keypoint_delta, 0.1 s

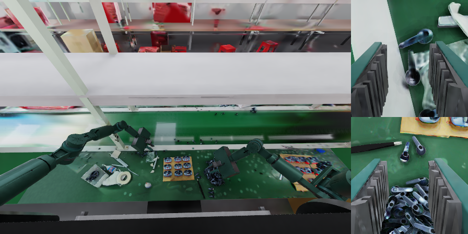R 230 788 233, -49 87 -8, -17 0 99, 25. L -179 863 416, 49 87 -10, -21 0 -98, 25. Base. Camera 930, 1 76 64, 100 -1 0

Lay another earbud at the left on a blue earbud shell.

R500500500501500495500500504 L501504500499499495501499504
